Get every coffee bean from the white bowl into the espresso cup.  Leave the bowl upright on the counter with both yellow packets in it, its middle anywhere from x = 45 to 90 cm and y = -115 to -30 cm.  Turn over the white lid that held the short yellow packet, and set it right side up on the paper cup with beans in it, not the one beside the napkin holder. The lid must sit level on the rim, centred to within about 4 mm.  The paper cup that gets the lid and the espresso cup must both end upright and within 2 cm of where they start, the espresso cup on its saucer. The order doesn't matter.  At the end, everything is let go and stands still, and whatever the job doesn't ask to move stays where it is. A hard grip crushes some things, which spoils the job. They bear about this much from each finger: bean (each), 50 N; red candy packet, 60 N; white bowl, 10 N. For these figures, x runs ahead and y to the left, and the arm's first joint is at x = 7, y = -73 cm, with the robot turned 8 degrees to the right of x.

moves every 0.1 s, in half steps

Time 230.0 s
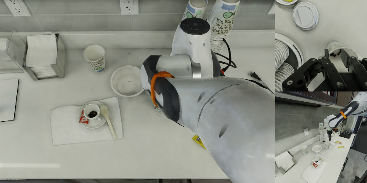C563 R535690341504600498423502436032e532566239

R566498503508498506506
R568500503508498506506
R575500501508498506505
R563500503508498506500
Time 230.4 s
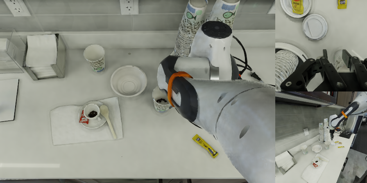C563 R546690339503600498423501437038e535565237

R568500503506498505500
R570500504506498505500
R578500504508498506500
R566500506508498506500
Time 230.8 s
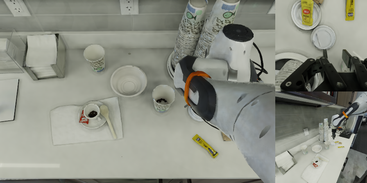C563 R558691336503600498422501437039e538565237

R570500507508500506506
R573502507507498504506
R581502506507498504500
R568502510507498504500
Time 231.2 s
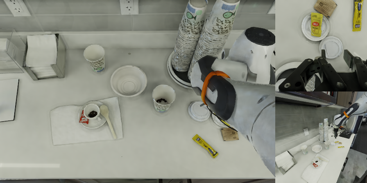C563 R570691333503600498422501438045e541565236

R562522513509498505500
R554538517509498505500
R548550520507498504500
R546554520507498504500
